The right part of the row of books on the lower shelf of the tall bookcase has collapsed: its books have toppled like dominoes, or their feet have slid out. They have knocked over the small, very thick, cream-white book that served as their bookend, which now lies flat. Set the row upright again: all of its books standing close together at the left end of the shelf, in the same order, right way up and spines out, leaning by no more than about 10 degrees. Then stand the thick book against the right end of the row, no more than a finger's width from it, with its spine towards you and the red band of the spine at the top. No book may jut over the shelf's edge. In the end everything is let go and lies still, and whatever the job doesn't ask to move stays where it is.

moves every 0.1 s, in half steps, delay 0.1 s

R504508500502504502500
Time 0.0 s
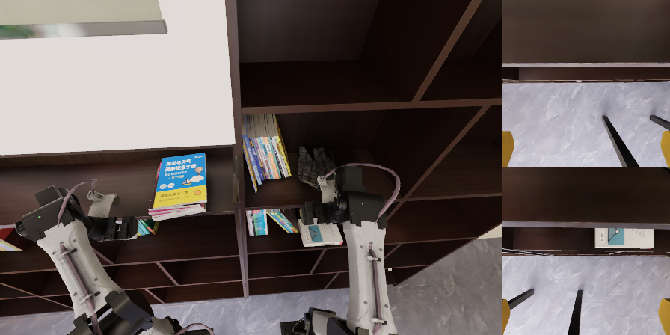C546 R558644340495588547600501508094 L398647329500591542600496509094

R508516501503508506500
R520538500507520513500
R526552501510530521500
R528564497511536527500
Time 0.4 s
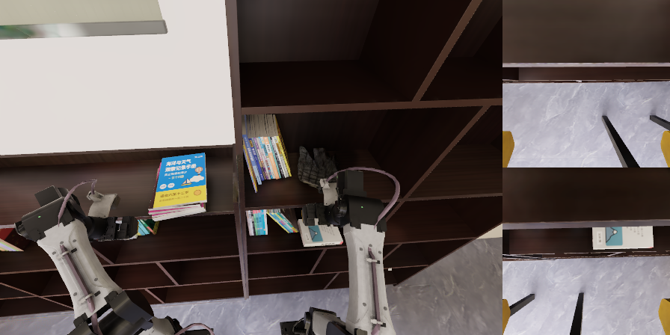C546 R561649340496587549600503502094 L398647329500591542600496509094

R526568497512538534500
R524570499512538536500
R524570501512538538500
R522570502512538540500
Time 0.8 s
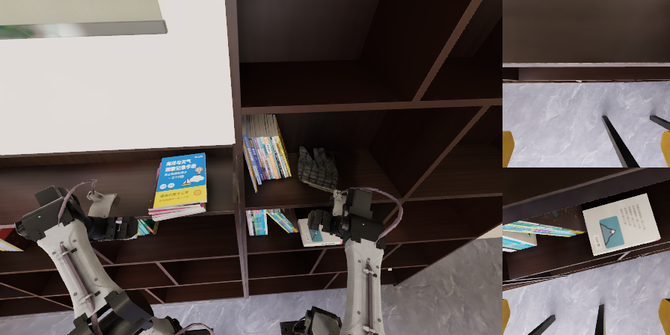C546 R568661340497583556597516482094 L398647329500591542600496509094

R522570504514538542500
R522568504513536544500
R521568506513536544500
R521568508513534544500
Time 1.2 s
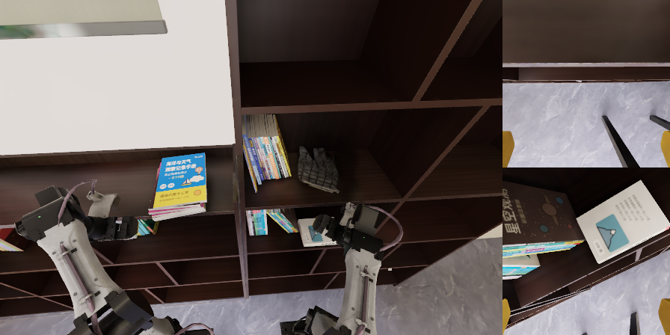C546 R575674341496578562587534464094 L398647329500591542600496509094

R519568510513534546500
R519572510511532547500
R519576510511532549500
R519578510511532551500
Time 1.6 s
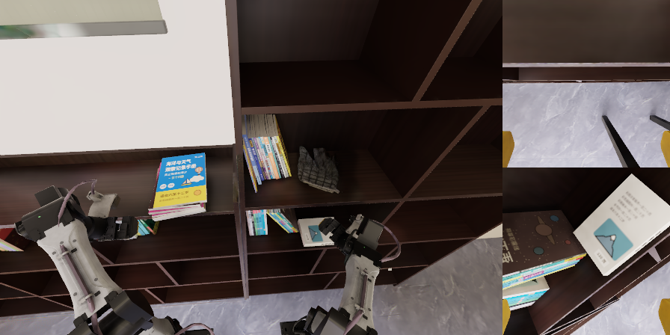C546 R582686342495571570571552452094 L398647329500591542600496509094

R519576510511530551500
R508550505506520541500
R504544504506518539500
R509538509508516533500
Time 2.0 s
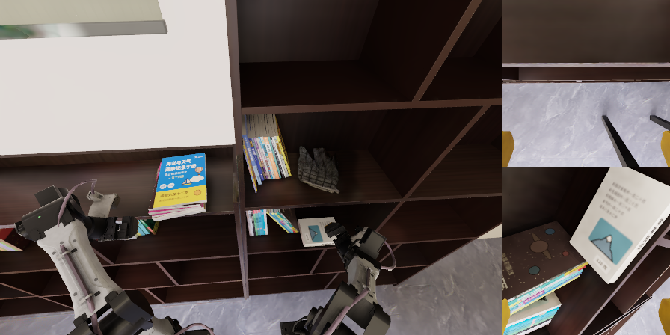C546 R587697344492567574551567445094 L398647329500591542600496509094

R509546507506518535500
R500536500503512528500
R500526502503510525500
R504522504506508521500
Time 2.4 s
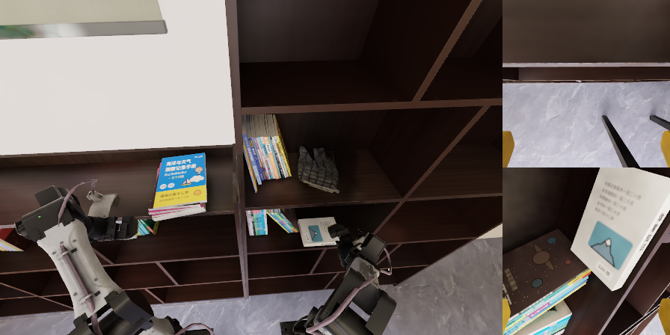C546 R589704345491563577537574444094 L398647329500591542600496509094

R504524502504508521500
R498524500504506521500
R500520502504506517500
R500518502504506517500
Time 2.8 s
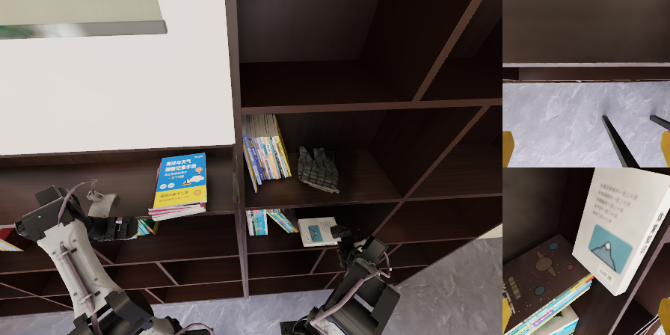C546 R591707345490561579529577444094 L398647329500591542600496509094

R500520500502506516500
R500518500502506516500
R498514500503502512500
R494508497503500508500
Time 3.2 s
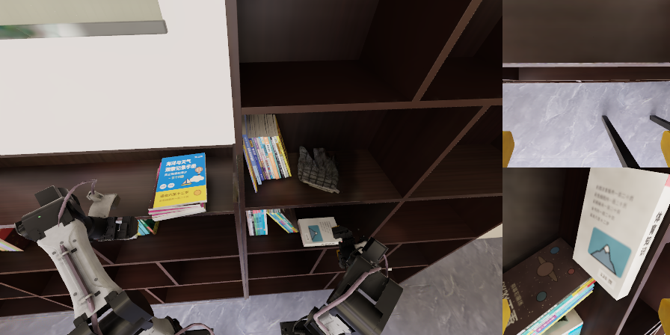C546 R592710346490560579523579443094 L398647329500591542600496509094

R494504497501500506500
R494502499
R496502500
R496502500
